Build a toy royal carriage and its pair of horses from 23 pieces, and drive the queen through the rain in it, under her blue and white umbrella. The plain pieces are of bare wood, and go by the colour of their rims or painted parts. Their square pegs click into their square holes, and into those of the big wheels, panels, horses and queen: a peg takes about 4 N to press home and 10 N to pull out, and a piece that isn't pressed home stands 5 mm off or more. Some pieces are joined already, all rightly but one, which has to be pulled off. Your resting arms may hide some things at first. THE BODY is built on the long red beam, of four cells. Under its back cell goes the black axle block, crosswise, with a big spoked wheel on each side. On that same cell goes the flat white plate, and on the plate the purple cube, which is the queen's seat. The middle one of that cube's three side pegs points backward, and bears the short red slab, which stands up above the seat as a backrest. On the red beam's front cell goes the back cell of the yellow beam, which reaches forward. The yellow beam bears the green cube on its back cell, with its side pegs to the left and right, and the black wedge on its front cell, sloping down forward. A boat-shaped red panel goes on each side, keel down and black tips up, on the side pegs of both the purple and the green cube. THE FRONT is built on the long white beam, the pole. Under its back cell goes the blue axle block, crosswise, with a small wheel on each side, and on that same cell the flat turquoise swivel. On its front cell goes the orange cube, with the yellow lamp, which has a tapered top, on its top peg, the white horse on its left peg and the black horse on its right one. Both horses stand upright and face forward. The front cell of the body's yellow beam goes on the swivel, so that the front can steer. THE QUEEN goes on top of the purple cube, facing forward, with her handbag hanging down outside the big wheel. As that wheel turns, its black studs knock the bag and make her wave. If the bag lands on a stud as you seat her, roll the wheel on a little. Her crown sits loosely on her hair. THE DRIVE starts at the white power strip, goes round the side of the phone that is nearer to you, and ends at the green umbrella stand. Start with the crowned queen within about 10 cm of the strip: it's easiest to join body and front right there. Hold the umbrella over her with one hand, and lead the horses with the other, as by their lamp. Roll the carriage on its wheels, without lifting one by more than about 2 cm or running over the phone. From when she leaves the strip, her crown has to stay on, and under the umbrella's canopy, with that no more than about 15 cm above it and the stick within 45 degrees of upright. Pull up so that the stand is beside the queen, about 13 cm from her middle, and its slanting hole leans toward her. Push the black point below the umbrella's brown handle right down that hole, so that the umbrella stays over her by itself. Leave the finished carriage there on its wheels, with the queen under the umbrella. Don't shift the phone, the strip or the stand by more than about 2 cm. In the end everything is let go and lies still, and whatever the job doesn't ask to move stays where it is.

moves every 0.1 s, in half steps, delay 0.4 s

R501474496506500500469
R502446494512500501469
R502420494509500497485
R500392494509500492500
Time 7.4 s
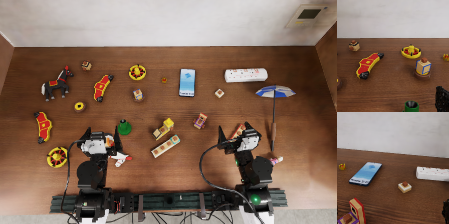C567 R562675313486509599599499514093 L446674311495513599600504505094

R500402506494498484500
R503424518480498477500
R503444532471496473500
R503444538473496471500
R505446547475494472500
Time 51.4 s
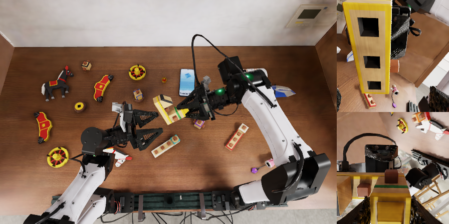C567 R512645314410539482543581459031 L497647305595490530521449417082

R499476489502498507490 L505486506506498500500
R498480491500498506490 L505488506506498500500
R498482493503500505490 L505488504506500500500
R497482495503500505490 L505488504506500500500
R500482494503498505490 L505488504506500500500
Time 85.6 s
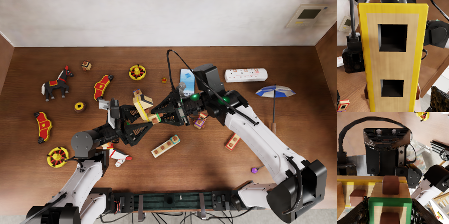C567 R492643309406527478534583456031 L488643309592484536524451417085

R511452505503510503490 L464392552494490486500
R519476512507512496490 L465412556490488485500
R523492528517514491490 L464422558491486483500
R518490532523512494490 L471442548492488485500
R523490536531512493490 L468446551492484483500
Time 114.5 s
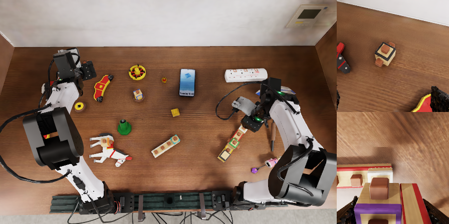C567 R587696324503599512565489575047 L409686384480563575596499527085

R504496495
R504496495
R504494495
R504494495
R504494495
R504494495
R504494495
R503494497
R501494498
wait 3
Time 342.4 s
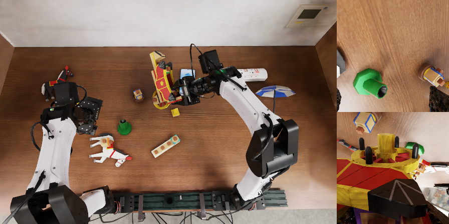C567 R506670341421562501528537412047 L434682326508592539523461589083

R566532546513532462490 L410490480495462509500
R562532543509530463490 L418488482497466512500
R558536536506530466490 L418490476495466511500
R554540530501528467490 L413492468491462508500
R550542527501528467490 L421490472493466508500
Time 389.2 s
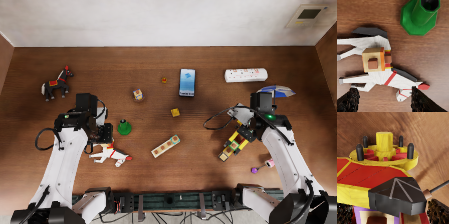C567 R587690318529591531563458565066 L444687305500599514600499506050

R480442477521496494500
R489470486510498495500
R497488495
hold
hold
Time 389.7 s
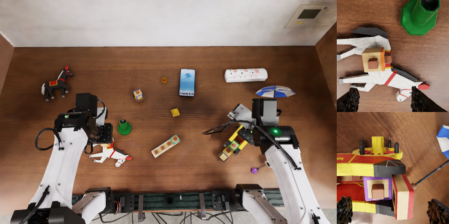C567 R583678314529584546559447560066 L444687305500599514600499506050

hold
hold
R496498499502512507525
R492494498506524516525
R492490500510536522512
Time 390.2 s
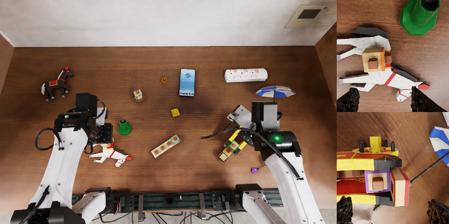C567 R583675313530582549559444558066 L444687305500599514600499506050

R491484503515542525500
R492480506517546526500
R494480505519548527500
R494480505519548527500
R494480505517548526500
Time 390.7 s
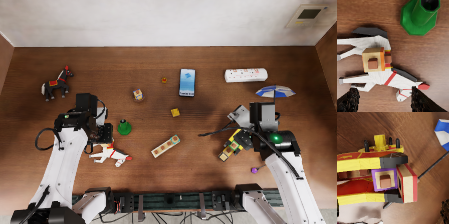C567 R581676311530584546568448551091 L444687305500599514600499506050

R494480505519548527500
R494482507519548527500
R494484505517548526500
R494482505517550526500
R494484507517550526500
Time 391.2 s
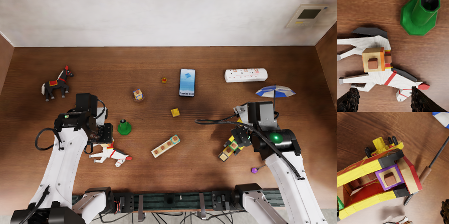C567 R580674310530585544586456525091 L444687305500599514600499506050

R496486507519550527500
R496488505517550526500
R496490505518550524500
R494490505518548524500
R496492505518550524500
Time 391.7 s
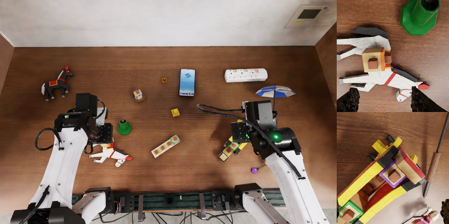C567 R579673309530586542595470495091 L444687305500599514600499506050

R498496506518550524500
R498500506518550524500
R499512504516548523500
R501524504516548523500
R503538503511540518500
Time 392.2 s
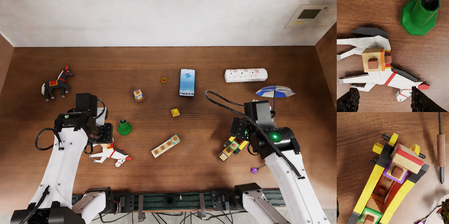C567 R577674309529587541592486464091 L444687305500599514600499506050

R505542497506530514500
R505538497503522509500
R505532497502516507500
R504526499501510504500
R506524500499506502500
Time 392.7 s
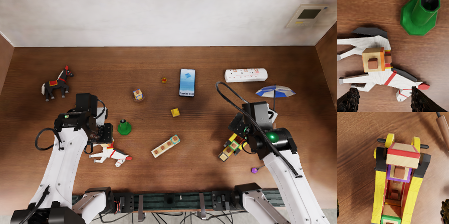C567 R577677310529587541580502440091 L444687305500599514600499506050

R508524502
R510524503
R510526503
R506524500
R505520497
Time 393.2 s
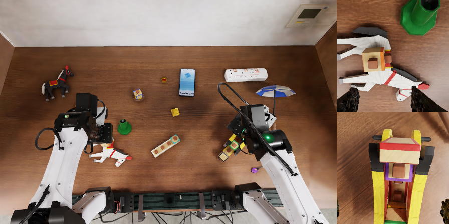C567 R577681310529587541575506434091 L444687305500599514600499506050

R502516499
R502514499
R502514499
R502514499
R502514499
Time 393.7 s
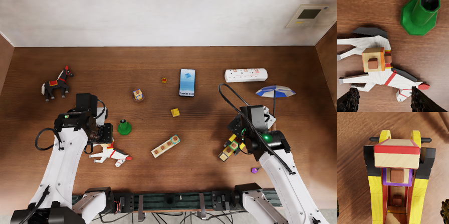C567 R578683311529586541574507433091 L444687305500599514600499506050

R503512497
R503512497
R502510499
R502510499
R502510499
R501508498
R501508498
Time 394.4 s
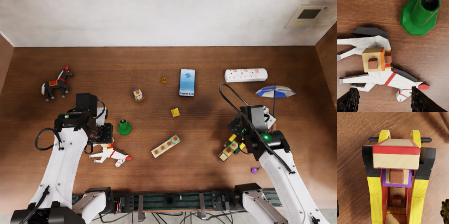C567 R578684311529587541574507433091 L444687305500599514600499506050

R501508498
R501508498
R501508498
R501508498
R501506498
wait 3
R507516504496500501500
R512528510491502502500
R510534507489502503500
R507530504489502503500
R505524504491500502500
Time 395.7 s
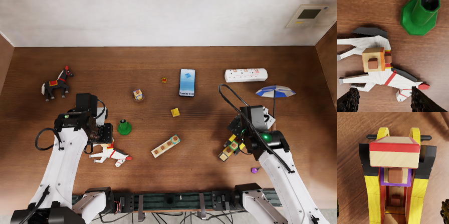C567 R578685311529587540574506433091 L444687305500599514600499506050

R505520506494500500500
R505518506494500500500
R503512503
R503512503496500501500
R505512504496502501500
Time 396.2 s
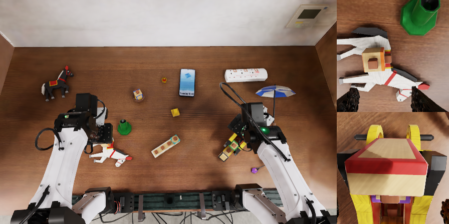C567 R580691312529590533572503431091 L444687305500599514600499506050

R505514504494502500500
R501508502
hold
R499496504
R499496504
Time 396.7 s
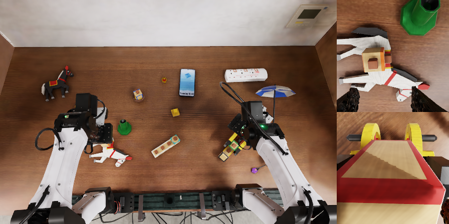C567 R581694313529591530572500430091 L444687305500599514600499506050

R499496504
R501496504
R501496504
R501496504
R499496504
R499496504
R501496504
R499496504
R501496504
R501496504
R501496504
R499496504
R499496504
R501496504
R501496504
R499496504
R499496504
R499496504
R501496504
R501496504
R499496504
R499496504
R501496502
R499496502
R499496504502500501492
R501496504502500501492
R501496502502500501484
R501496502502500501484
R499496502502500501484
R499496502502500501484
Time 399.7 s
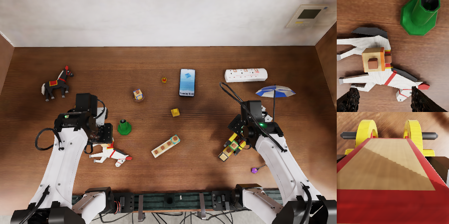C567 R582695313529592528571499430086 L444687305500599514600499506050

R499496502502500501484
R502496501500500500484
R502496501500500500492
R502496501500500500492
R502496501500500500492
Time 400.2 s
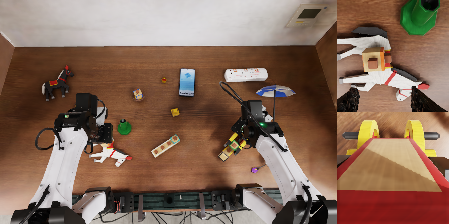C567 R581695313529592528571499430059 L444687305500599514600499506050

R501496502
R501496502
R499496502
R501496502
R501496502
R499496502
R501496502
R501496502
R499496502
R499496502
R501496502
R501496502
R499496502501500498524
R499496502501500498524
R502496501501500498514
R501496502
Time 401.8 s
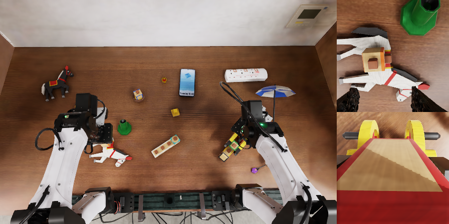C567 R582695313528592528571499430059 L444687305500599514600499506050

R499496502
R501496502
R502496501
R501496502
R501496502
R501496502
R502496501
R500496500
R499496502
R501496502
R502496501
R501496502
R501496502
R502496501
R502496501
R492472493509498498500
R484448485518496497500
R454428495519496508500
R426424505515498519500
R411450520506502529500
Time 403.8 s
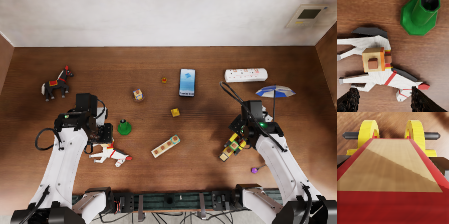C567 R582695313528592528571499430081 L444687305500599514600499506050

R403474524500506535500
R413496518494508536500
R411504513489510536500
R405504510487510538500
R408506508485510535500
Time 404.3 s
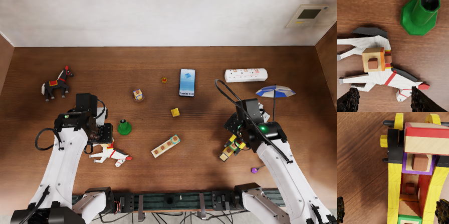C567 R571684312520592534575508434081 L444687305500599514600499506050

R407508504483510535500
R404510501482512534500
R406510499480510534500
R406512495476512532500
R403514490474512530500
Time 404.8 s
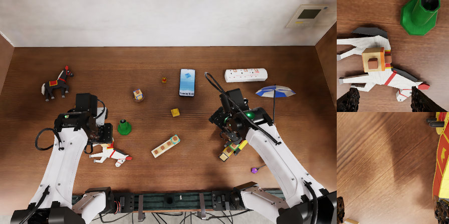C567 R555685315502597525571516431081 L444687305500599514600499506050

R403514488475512528500
R405516482473512528500
R405518482473514528500
R405518482474512526500
R404522478470512523500
